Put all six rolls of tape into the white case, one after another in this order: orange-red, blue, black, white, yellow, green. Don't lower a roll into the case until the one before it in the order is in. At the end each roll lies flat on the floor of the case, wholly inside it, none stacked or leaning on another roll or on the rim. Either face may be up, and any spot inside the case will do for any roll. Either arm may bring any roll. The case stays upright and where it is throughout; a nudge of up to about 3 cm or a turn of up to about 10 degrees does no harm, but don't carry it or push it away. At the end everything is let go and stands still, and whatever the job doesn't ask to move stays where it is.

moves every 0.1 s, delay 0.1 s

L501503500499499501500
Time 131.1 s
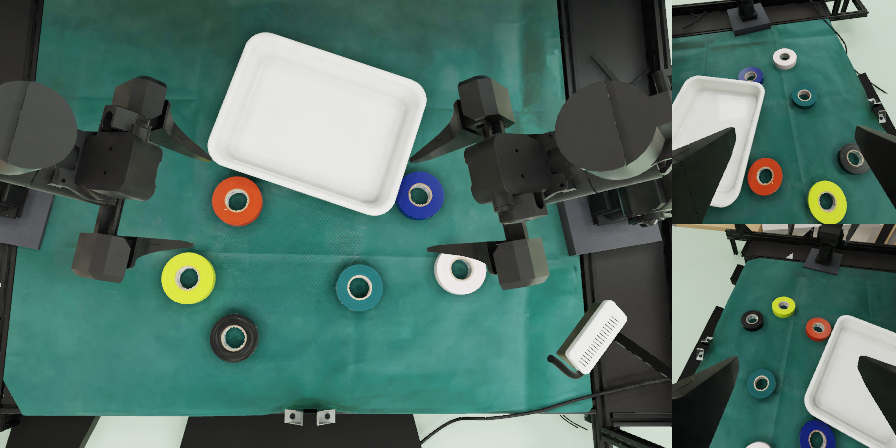C580 R525621272425565487482499598086 L469629273573568489486500401087

L504512502498496505500
L507523504495491510500
L510534507493486514500
L511543508491482517500
L509550510491478519500
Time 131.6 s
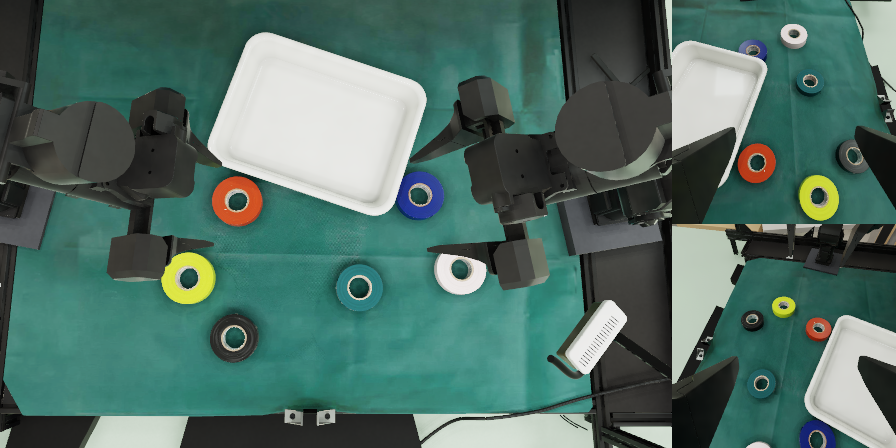C580 R525621272425565487482499598086 L472639274563578493501491400087

L507555512492475520500
L504557514493474520500
L500557514494473520500
L496554514496473519500
L492550514498474518500
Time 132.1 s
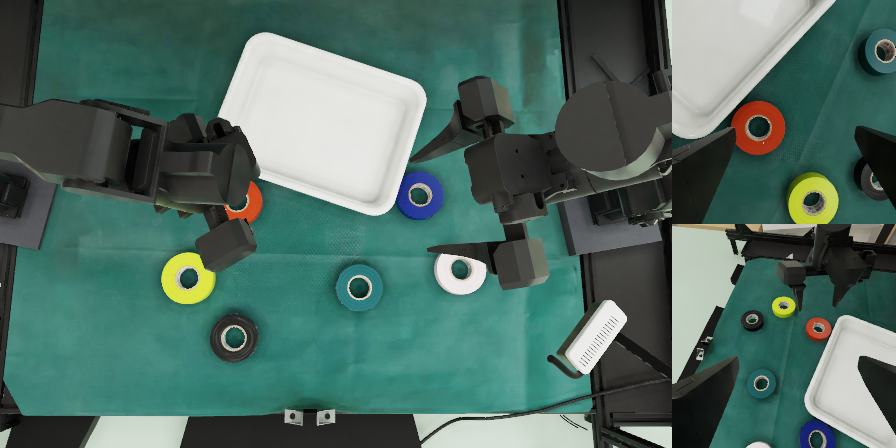C580 R525621272425565487482499598086 L473664280536593503543486411087

L491543512499477516500
L491536510500480513500
L493526508501485509500
L496515505501491505500
L499505502500497502500
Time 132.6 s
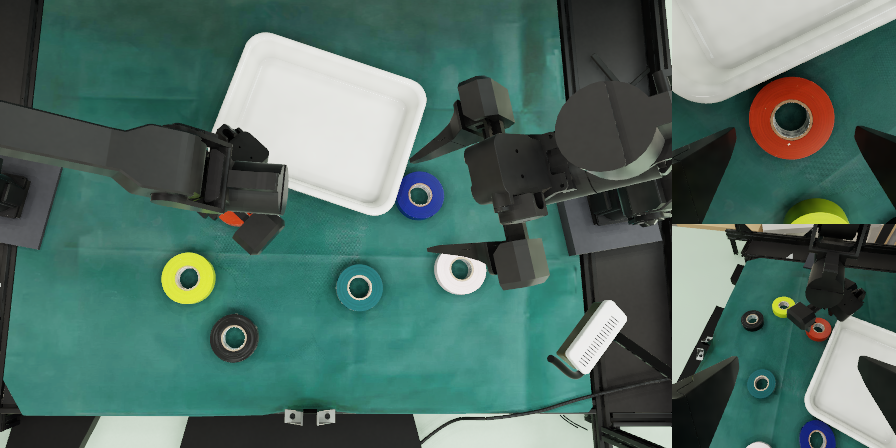C580 R525621272425565487482499598086 L468686285507599511576502435087

hold
hold
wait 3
L502499501
L502500502
L502506501
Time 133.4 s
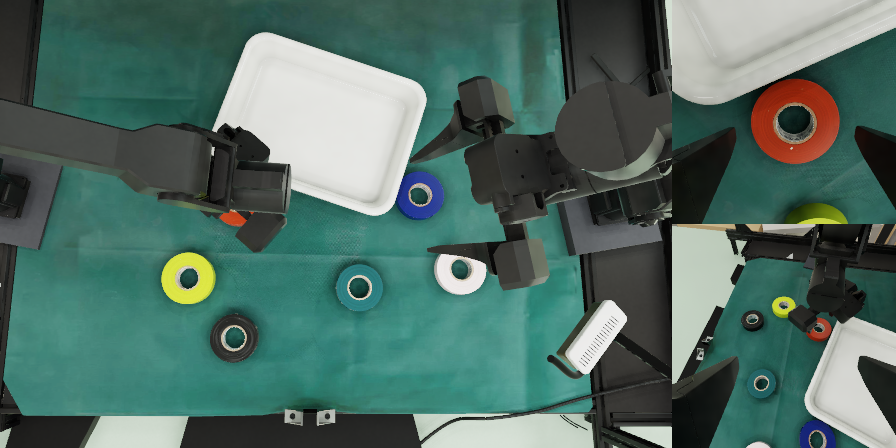C580 R525621272425565486482499598086 L469686286506599511577503436087

L501512500
L500516500
L499516501
L499514500
L499510500
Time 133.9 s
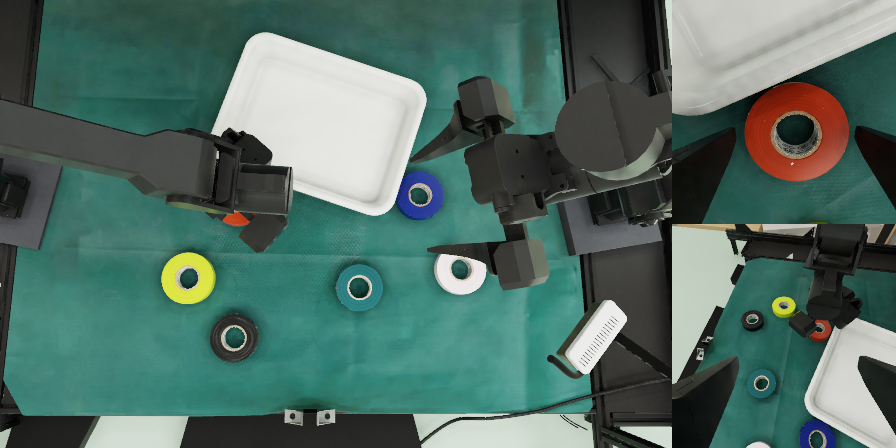C580 R525621272425565486482499598086 L469692286506599511577503436087

L500506500
L500503500500500500476
L500501500500500499476
L500500500500500500489
L500500500500500500492
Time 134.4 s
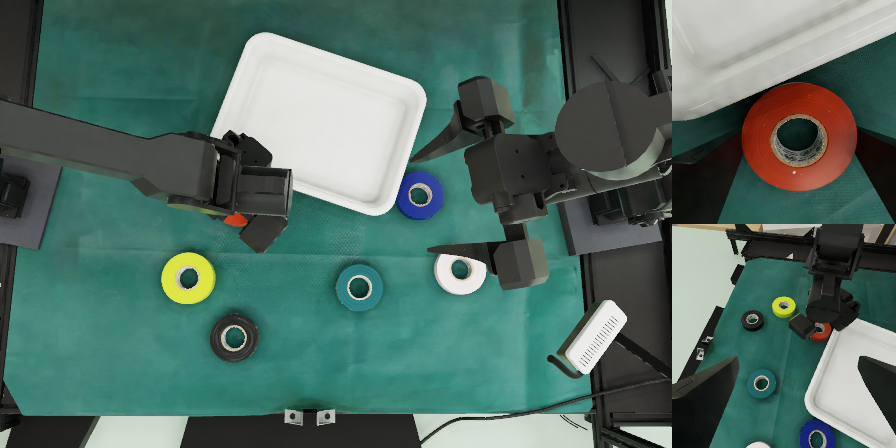C580 R525621272425565486482499598086 L469694286506599511577502436072

L500500500500500500491
L500500500500500500491
L497500496
L495498492
L496476494
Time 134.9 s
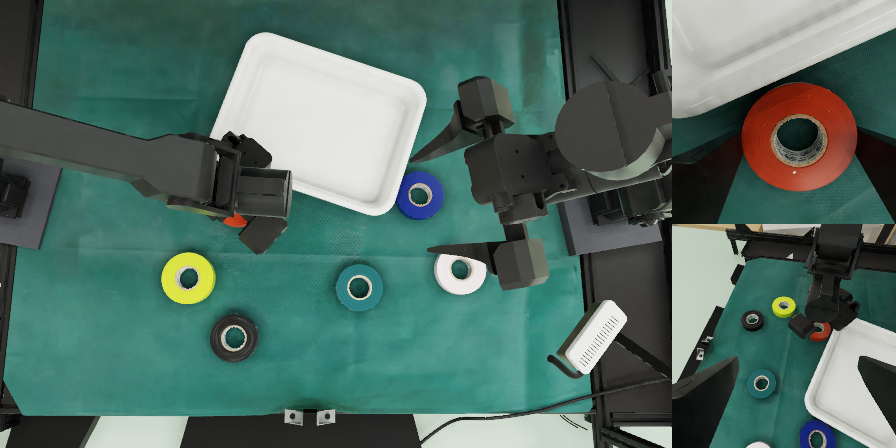C580 R525621272425565486482499598086 L468694285506599511576503435072

L499453498
L503451505500502500490
L506462510500505500490
L504481507500504500490
L502493503
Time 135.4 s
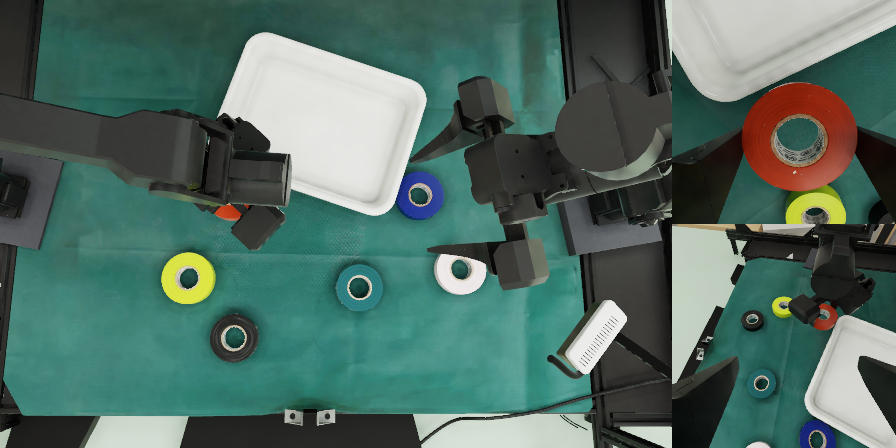C580 R525621272425565486482499598086 L469677286506599511574503433072

hold
hold
hold
R497516503499503495500
R493557513497511482500
R497604525495521468500
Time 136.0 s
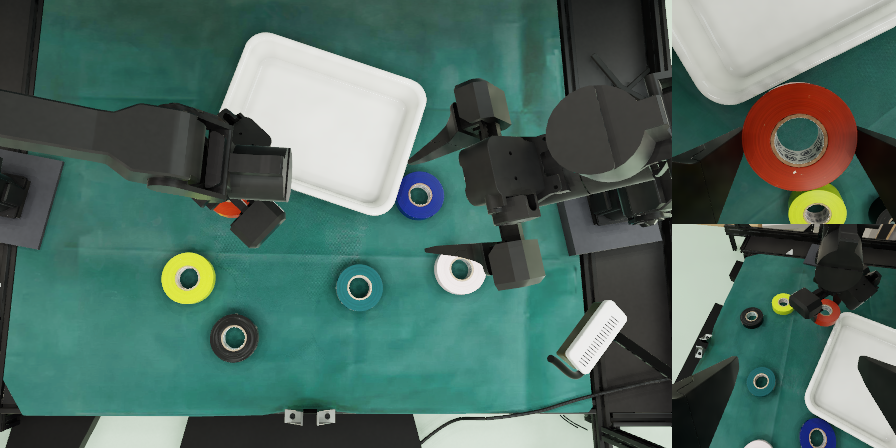C580 R524626273428569488484501599086 L469676287506599511573503432072

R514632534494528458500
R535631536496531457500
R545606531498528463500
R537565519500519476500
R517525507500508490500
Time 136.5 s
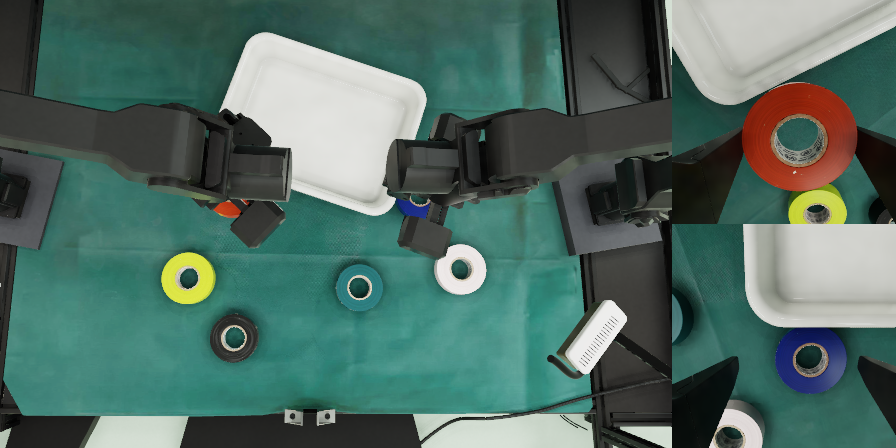C580 R537681288483598505532501595086 L469676287506599511573503432072

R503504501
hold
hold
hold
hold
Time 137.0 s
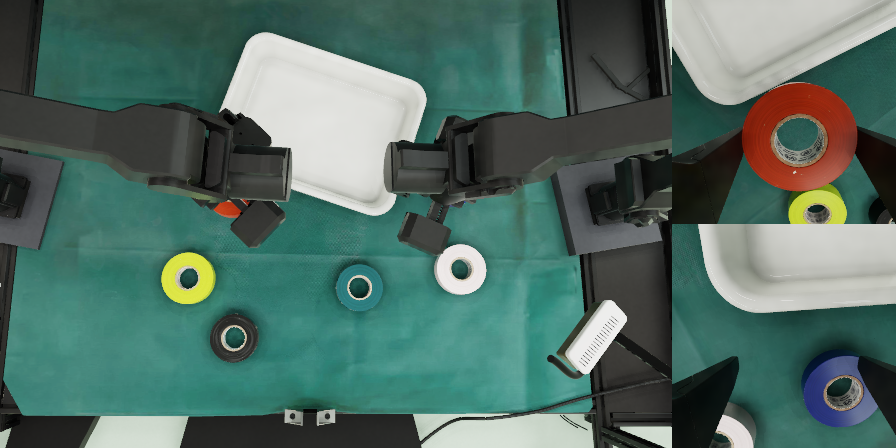C580 R539685289488599506536499593086 L469676287506599511573503432072

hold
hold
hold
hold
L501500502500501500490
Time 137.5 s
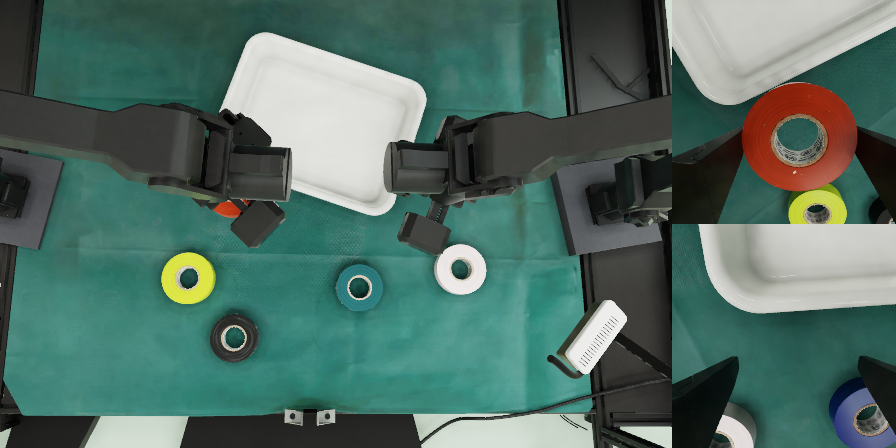C580 R539685289488599506536499593086 L469676287506599511573503432072

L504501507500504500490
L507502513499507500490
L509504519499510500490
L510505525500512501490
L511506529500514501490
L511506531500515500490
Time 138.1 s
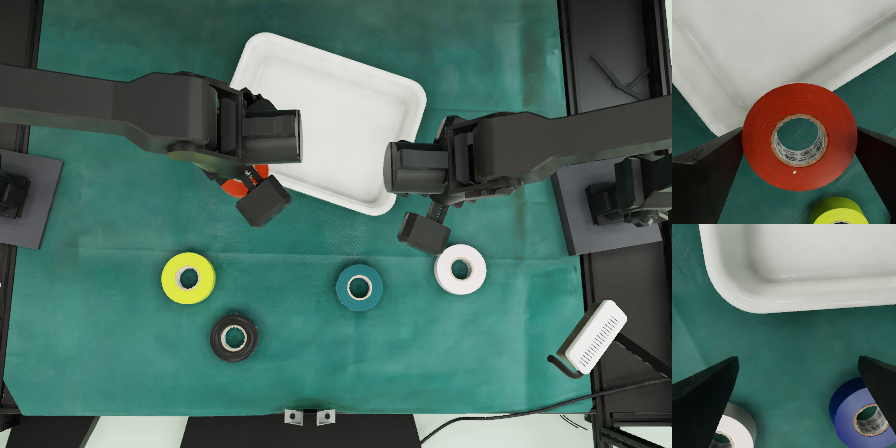C580 R539685289488599506536499593086 L473678296507599508563502422072

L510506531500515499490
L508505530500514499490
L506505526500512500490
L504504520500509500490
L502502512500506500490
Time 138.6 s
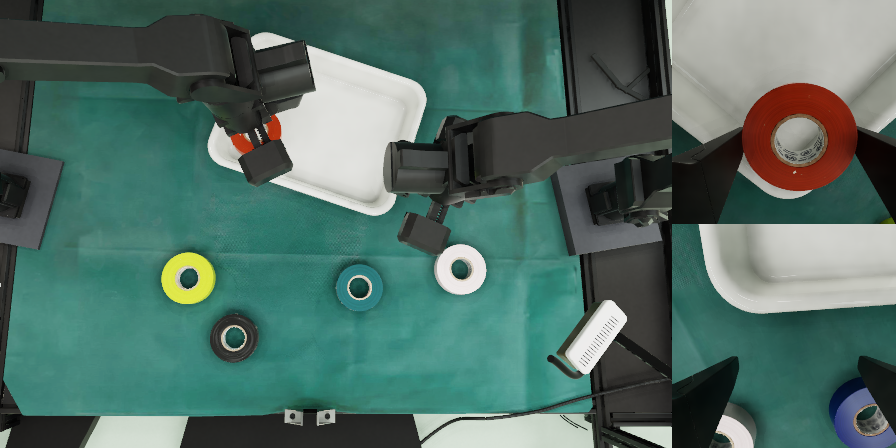C580 R539685289488599506536499593086 L477680310510599505543501410072

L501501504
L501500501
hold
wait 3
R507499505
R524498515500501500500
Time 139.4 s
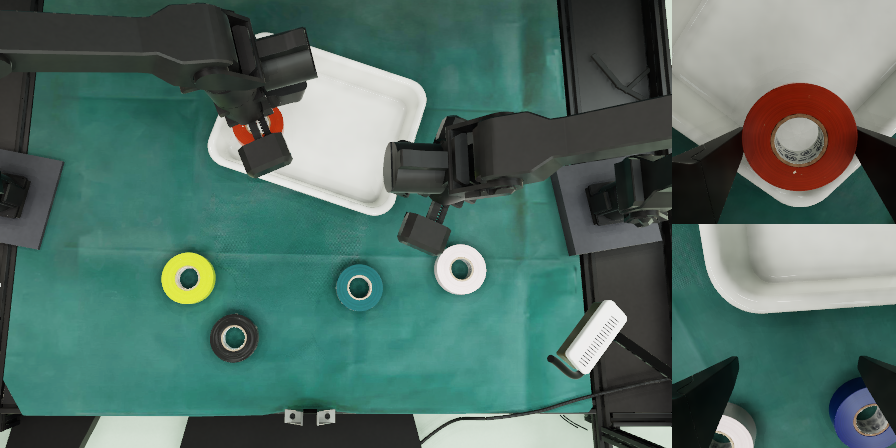C580 R540685289488599506536499593086 L477681312510599505539500408072

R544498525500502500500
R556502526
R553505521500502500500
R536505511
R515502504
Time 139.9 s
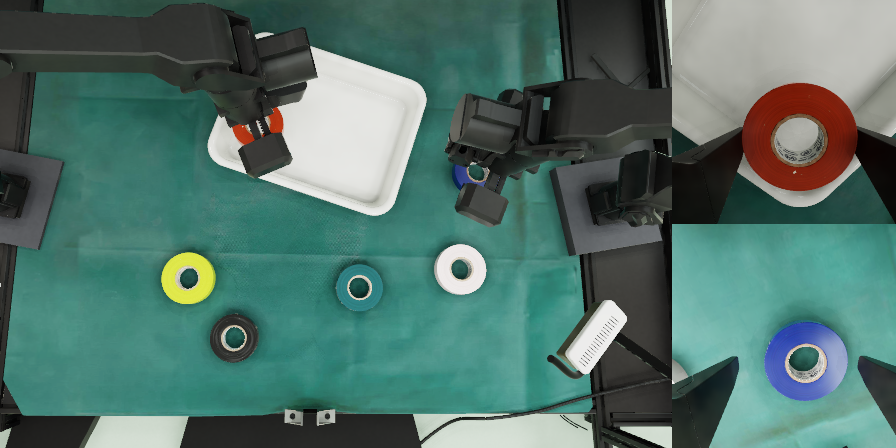C580 R561685299488599506538499592086 L477681312510599505539500408072

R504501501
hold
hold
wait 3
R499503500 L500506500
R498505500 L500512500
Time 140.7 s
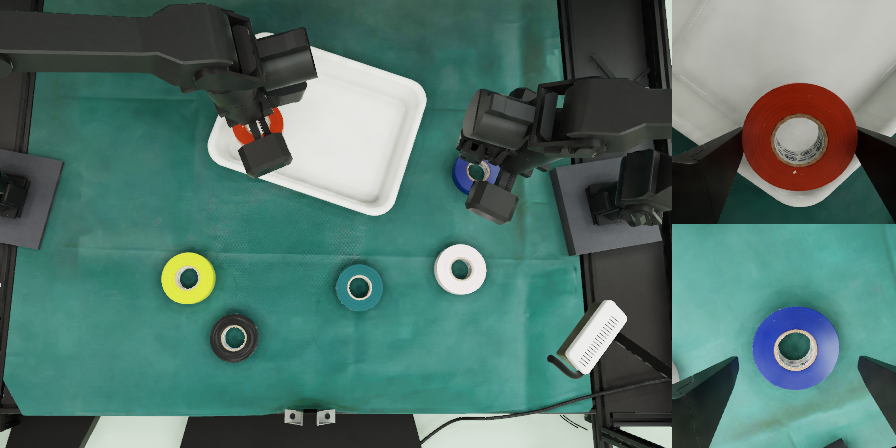C580 R563685300488599506539499592086 L477681312510599505539500408072

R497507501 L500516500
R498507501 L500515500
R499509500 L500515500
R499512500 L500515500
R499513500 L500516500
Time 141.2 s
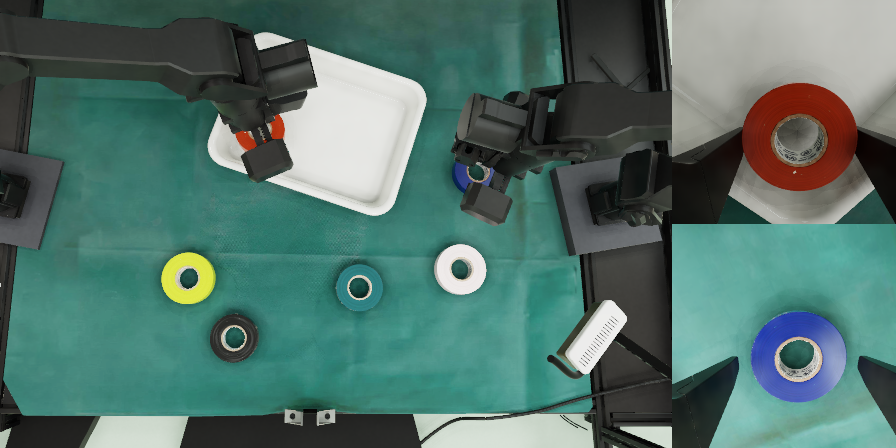C580 R562689300488599506539499592086 L477688312510599505539500408072

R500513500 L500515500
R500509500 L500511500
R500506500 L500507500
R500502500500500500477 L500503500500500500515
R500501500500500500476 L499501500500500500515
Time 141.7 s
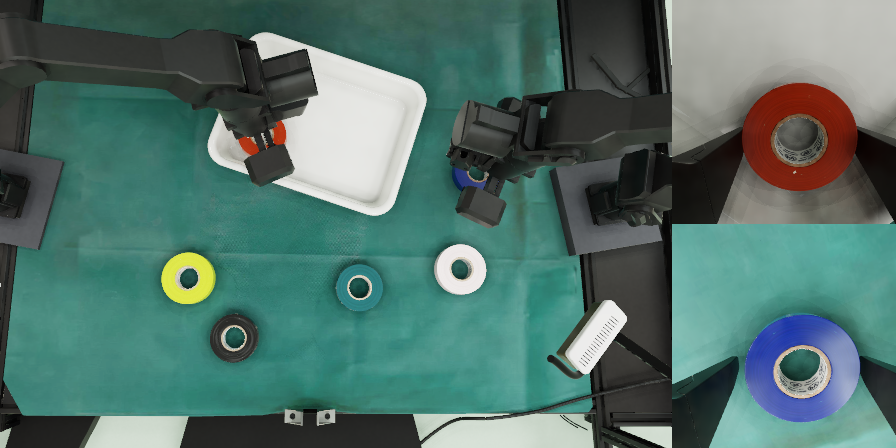C580 R562694300488599506539499592086 L477693312510599505539500408072

R500500500500501500489 L499501500500500500512
R500500500500500500492
R500500500500500500492
R500500500500500500492
hold
R500477500 L500478499
R500454500 L499457500
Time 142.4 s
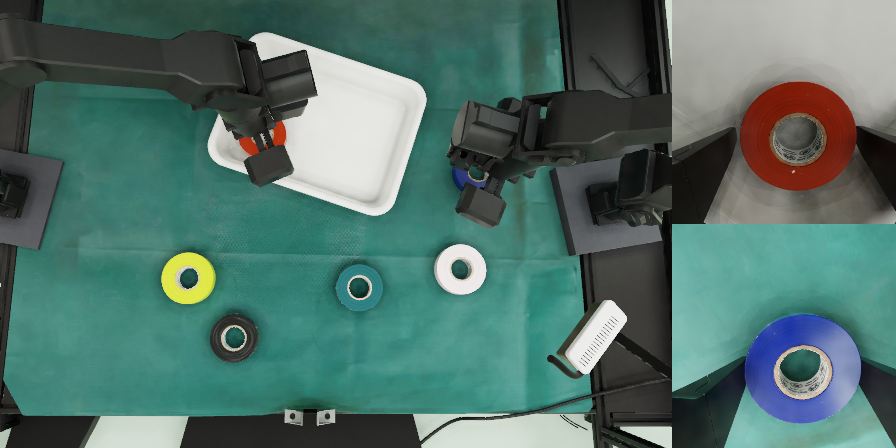C580 R562693300487599506539499592072 L478692312511599505539500408086

R485452506500507500490 L505454485500505498500
R471463512500513499490 L507463469500511498500
R477480510500509500490 L507481476501508499500
R493494504500503500490 L502493492
hold
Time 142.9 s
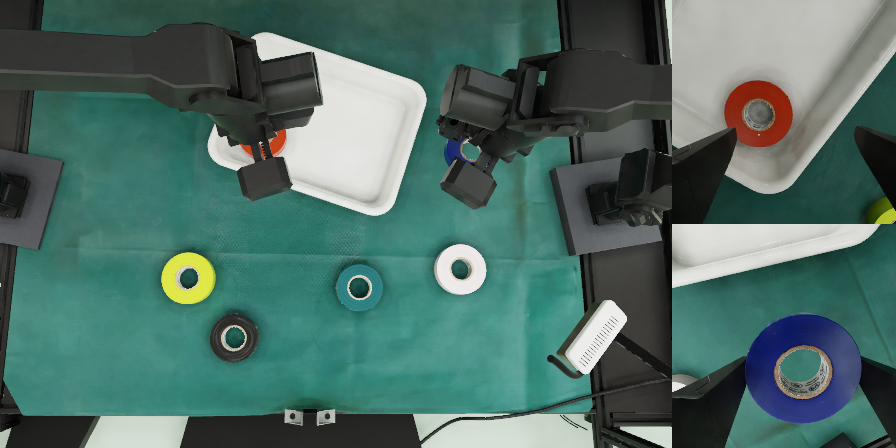C580 R554676303489599507549499587071 L480676304513599503530499405086

hold
hold
hold
L502501492500503499500
L506505470500510498500
L508509441500520496500
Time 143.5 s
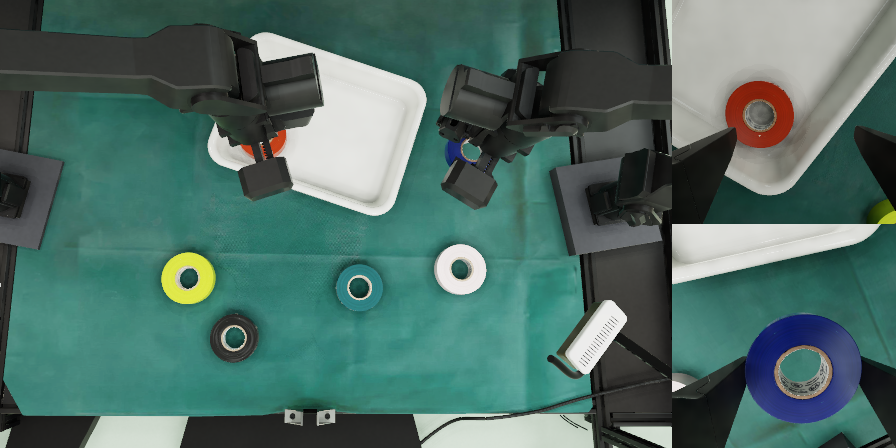C580 R555676303489599507548499587071 L480676302513599504528500404086

L506512416500528495500
L497514401500533494500
L486515394499535494500
L476514398499534494500
L469511410498531494500
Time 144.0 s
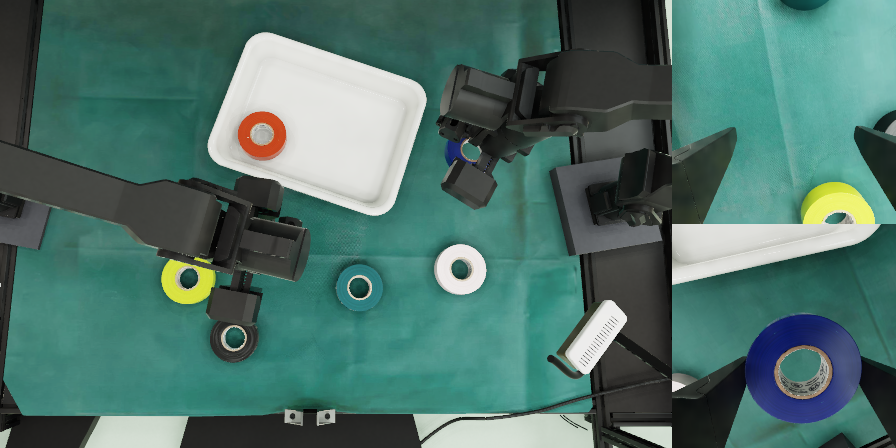C580 R554676303489599507548499587071 L480683258522597494477499403086

L470508432498524495500
L478506459499515497500
L491502484500506499500
L499500498
hold
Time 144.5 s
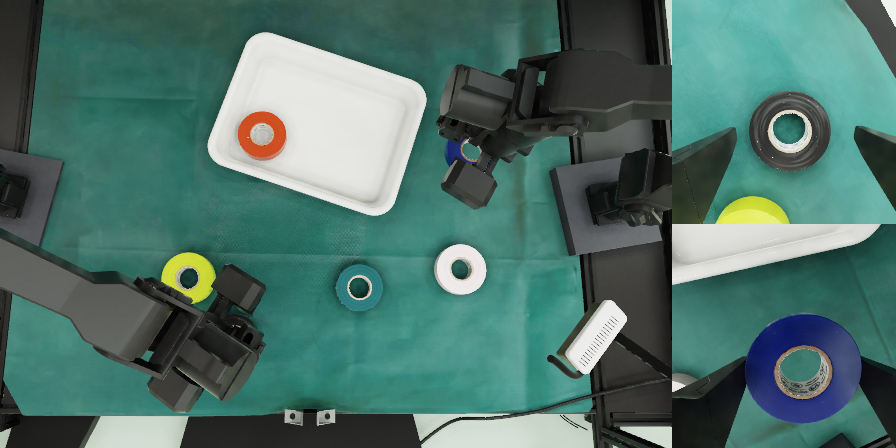C580 R554676303489599507548499587071 L470686234524596485449499414086

hold
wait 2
R495498502500502500490
R483496508500507500490
R467495515500514500490
R454497522500519500490
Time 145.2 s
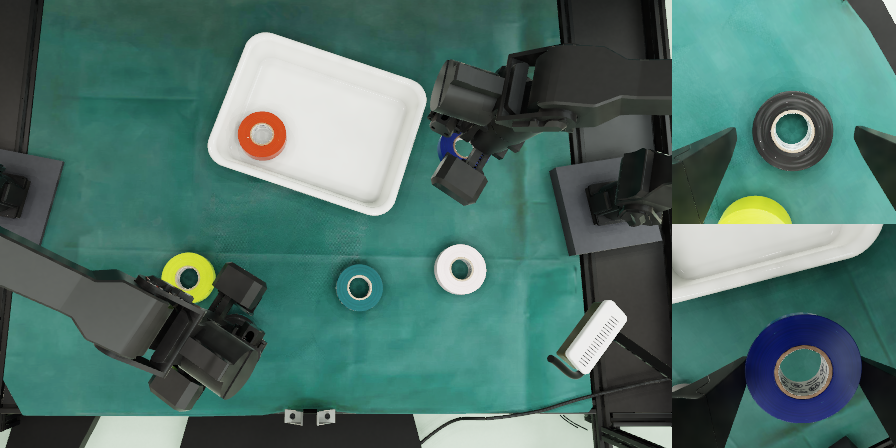C580 R550675305490599508554499584071 L470686234524596485449499414086

R448501526500522500490
R447507528500523500490
R452511527501521500490
R463513522501517500490
R478509514500511500490
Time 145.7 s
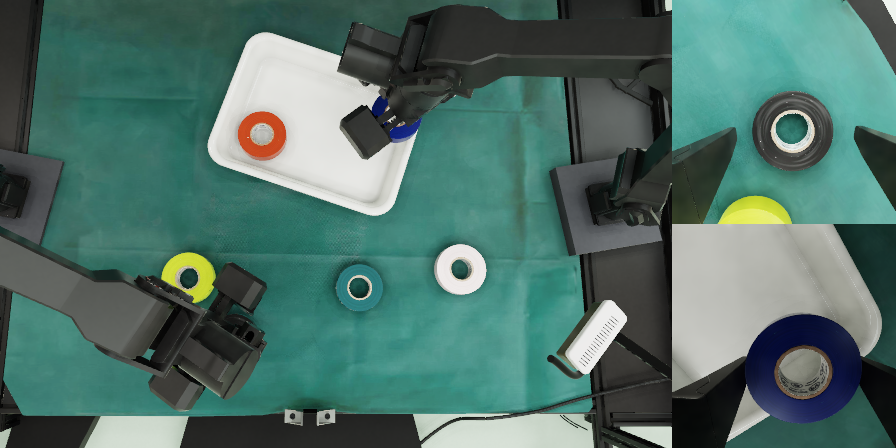C580 R527678316493599511579499562071 L470686234524596485449499414086

R491504506500505500490
R498501501
hold
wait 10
R499505502 L500506500
R497511504 L500512500
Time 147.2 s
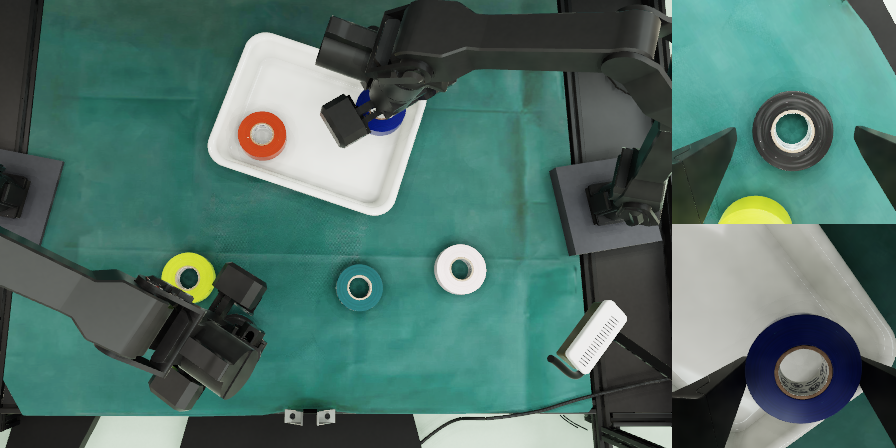C580 R521680320494599513584498554071 L470686234524596485449499414086

R497513504 L500512501
R499513502 L501509500
R500513500 L501507501
R501515500 L500507501
R500516500 L500507501
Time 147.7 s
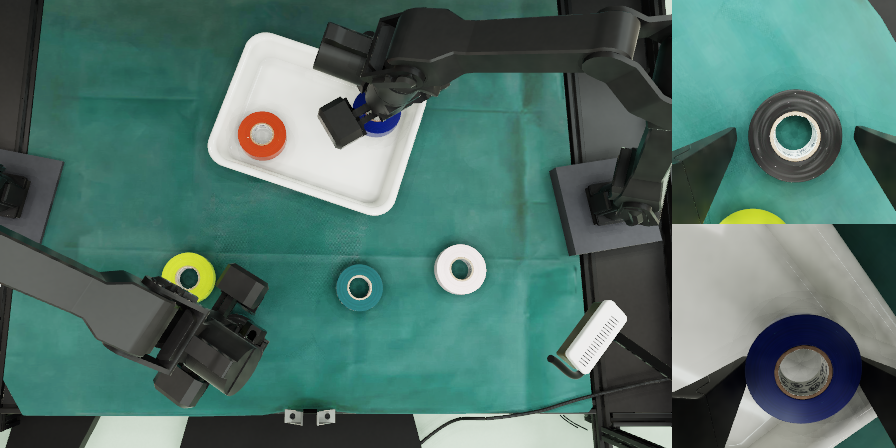C580 R521687321494599513585498553071 L470691234524596485449499414086

R500516499 L501507500
R500512499 L501506500
R500507500 L501504500
R499504500 L500504501
R500503500500500500516 L500502500500500500473
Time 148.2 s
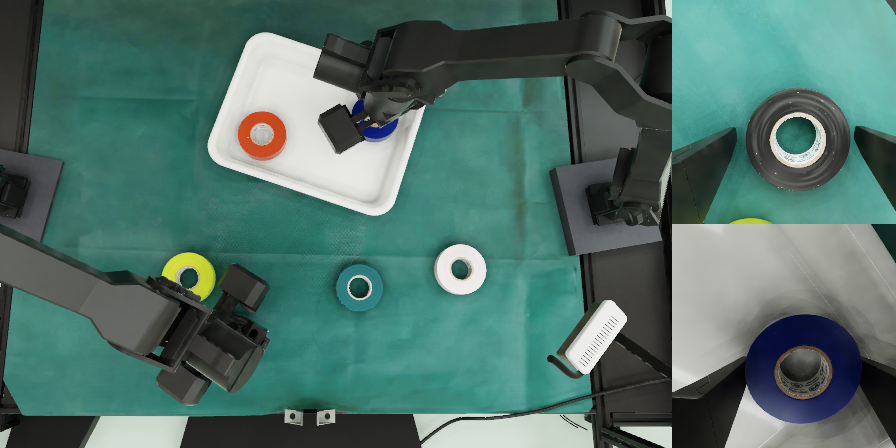C580 R521692321494599513585498553071 L470693234524596485449499414086

R501502499500500499516 L500501501500500500473
R501501499500500499512 L501500501500500499486
L500500500500500500492
L500500500500500500492
L501500500500500500492
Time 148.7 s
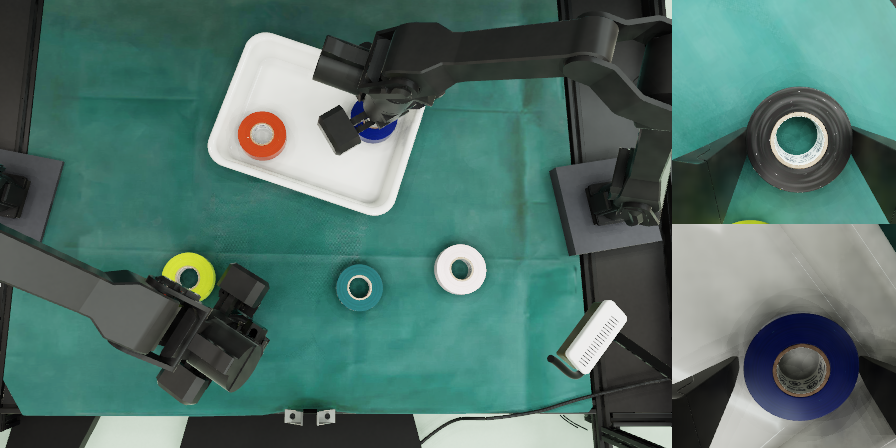C580 R521693321495599513585498553086 L470694234524596485449499414067

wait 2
R499478501 L500477500
R500457500 L500454500
R501453487500493501500 L512451510499495499490
R502463473500487501500 L521462521500491500490
R500482479499490501500 L517480516500493500490
R500494493499497500500 L505493505
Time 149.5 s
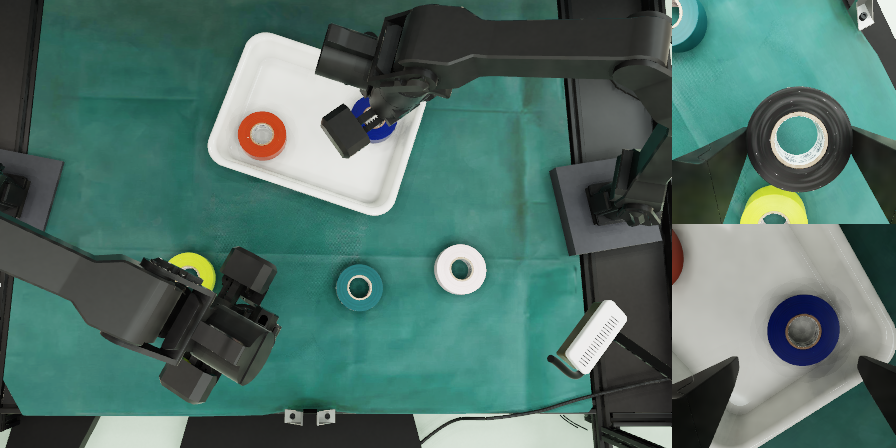C580 R521676315493599512579498562086 L476677239526596487456499410067

hold
hold
hold
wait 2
R500499495501497501500
R503501478500488501500
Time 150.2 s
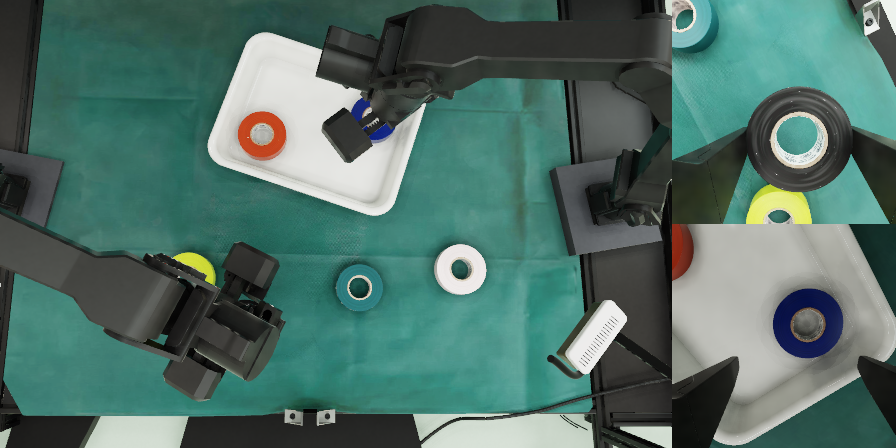C580 R521676314492599511578499563086 L476676240525596487456500410067

R508503457500478501500
R514505440500468501500
R523507430500461502500
R533510427501456502500
R541512429501455503500
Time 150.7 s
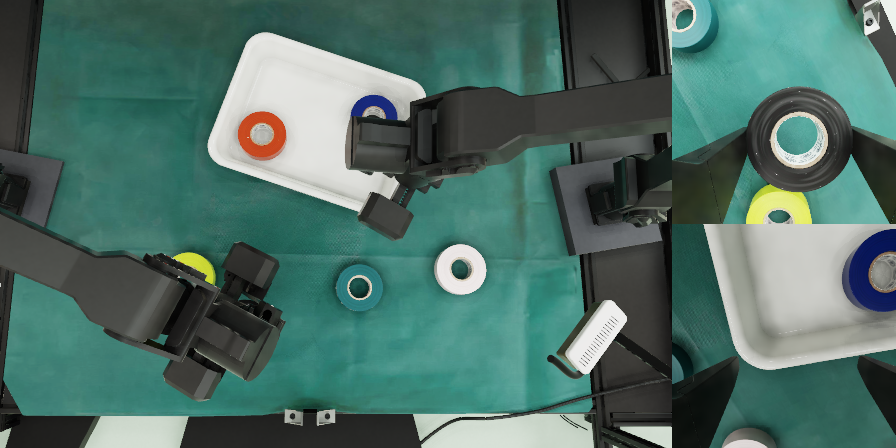C580 R528677289485599506539500592086 L476676240525596487456500410067

R547514437501455503500
R549515449501458503500
R545514461500464503500
R536513473500473502500
R522508485500484502500
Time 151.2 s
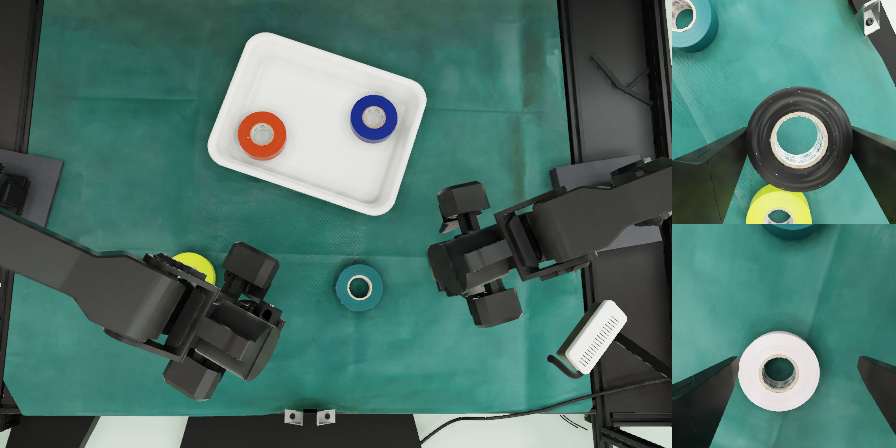C580 R551684263480598494469500595086 L476676240525596487456500410067

R509503495500493501500
hold
hold
hold
hold
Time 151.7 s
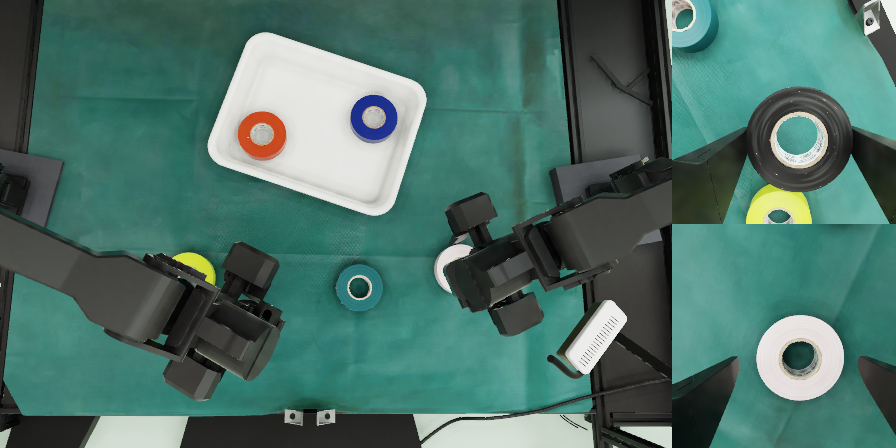C580 R554685260480598492460499592086 L476676240525596487456500410066

L505500505500498500490
L518500519500492500490
L533501540500484500490
L545501562500477500490
L550502582501472500490
L547503598501468500490
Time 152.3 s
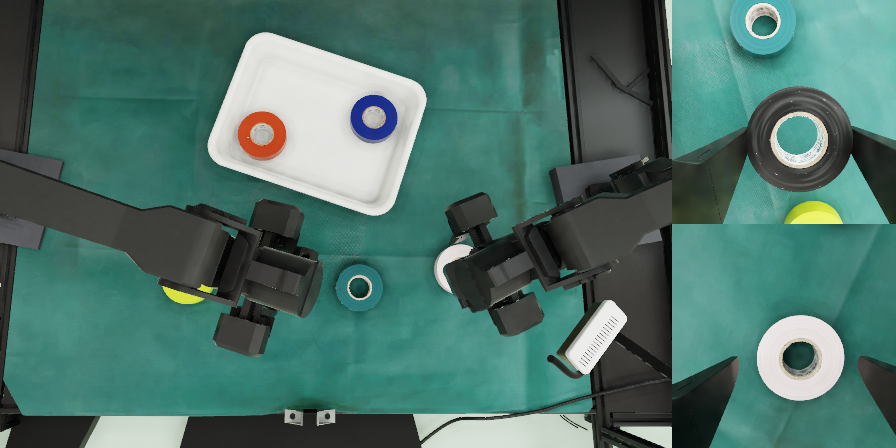C580 R554685260480598492460499592086 L490676258528596493479499402066

L539505608500467501490
L528506612500467501490
L516506607500470500490
L506507594500474500490
L500505574500480500490
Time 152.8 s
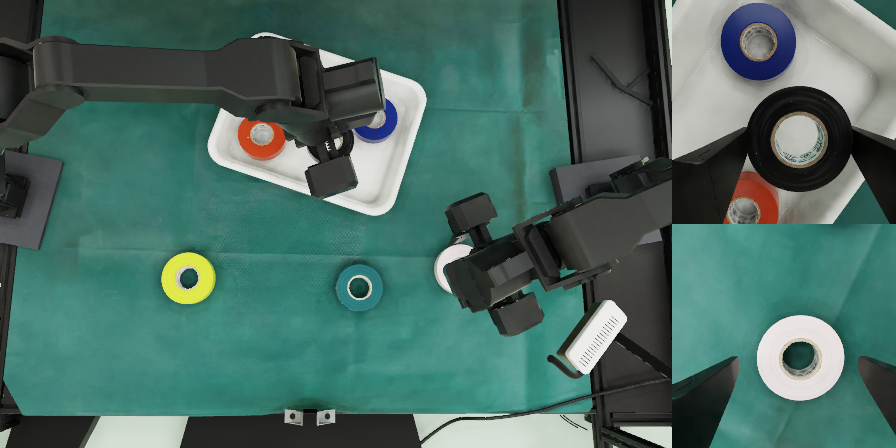C580 R554685260480598492460499592086 L504679311527596510534500406066

L497503545500488500490
L498502517500495500490
L500501502
hold
hold
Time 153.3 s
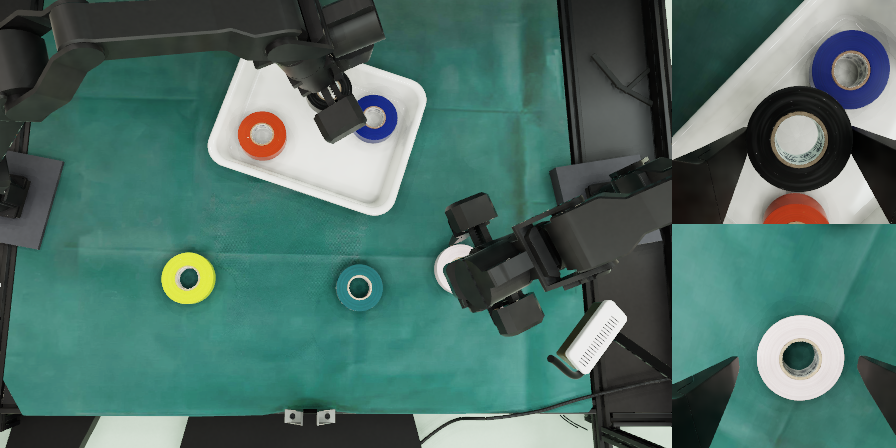C580 R554685260480598492460499592086 L503681327525596514547500412066

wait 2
R500503501 L500507500
R500505502 L500513501
R500507503 L499516501
R500507503 L499515501
R500510501 L500515500
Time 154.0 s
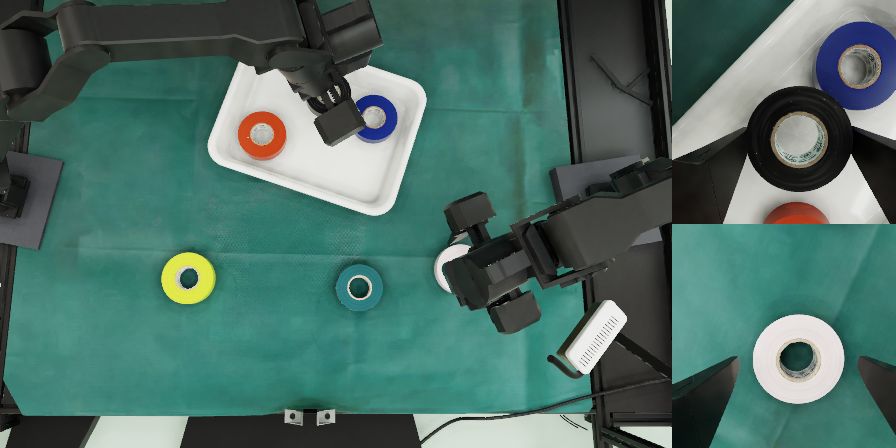C580 R554687261479598492460499592086 L503685327525596514548500412066

R500512500 L500516500
R500513500 L500516501
R500513500 L500515500
R501510500 L500510500
R501506500 L499506500
